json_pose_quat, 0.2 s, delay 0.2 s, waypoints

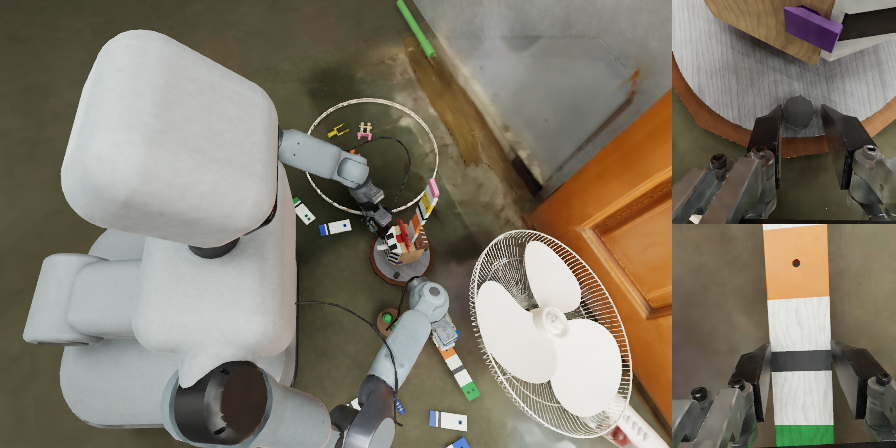R 476 -65 64, 27 -16 -95, -89 -42 -18, 40. L 340 273 40, 39 -41 -82, -76 -65 -3, 25. Camera 159 -190 1290, 1 38 -93, 100 -3 0
{"right": {"position": [0.476, -0.065, 0.064], "rotation": [0.006, -0.828, 0.536, -0.161], "gripper": 0.040}, "left": {"position": [0.340, 0.273, 0.040], "rotation": [0.111, 0.866, -0.402, 0.277], "gripper": 0.025}}

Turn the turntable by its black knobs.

{"right": {"position": [0.477, -0.065, 0.064], "rotation": [0.004, -0.828, 0.538, -0.159], "gripper": 0.000}, "left": {"position": [0.329, 0.257, 0.039], "rotation": [0.115, 0.877, -0.374, 0.277], "gripper": 0.024}}
